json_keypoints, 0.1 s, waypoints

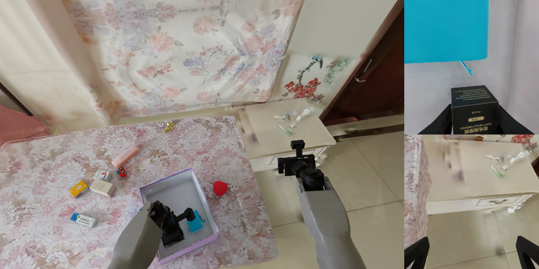R 587 -295 196, 77 -9 -64, 2 -99 16, 89. L 318 175 44, -15 -30 -94, -88 -40 27, 40. Base. Camera 158 61 936, 60 2 -80, 2 -100 -2
{"right": {"points": [495.4, -284.9, 272.7, 586.3, -241.5, 187.7, 588.6, -349.3, 205.3]}, "left": {"points": [336.2, 210.8, 156.9, 291.6, 163.3, 51.7, 344.2, 187.2, 35.7]}, "base": [0.0, 0.0, 0.000]}

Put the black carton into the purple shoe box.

{"right": {"points": [495.3, -284.9, 272.7, 586.3, -241.6, 187.6, 588.5, -349.3, 205.2]}, "left": {"points": [336.2, 210.6, 149.0, 296.1, 165.4, 42.5, 338.9, 185.2, 29.2]}, "base": [-0.9, 0.7, 0.000]}
